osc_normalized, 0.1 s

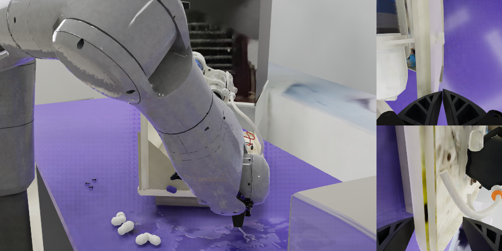R 426 -215 60, 54 71 -46, 23 40 89, 49. L 408 182 297, 6 0 -100, -83 56 -5, 11. Camera -54 -954 468, 41 86 -31, 90 -43 1

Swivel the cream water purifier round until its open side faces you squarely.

[-0.007, 0.002, -0.001, 0.000, 0.003, -0.004, 0.02, 0.004, 0.003, -0.002, -0.001, 0.001, -0.005, 1.00]
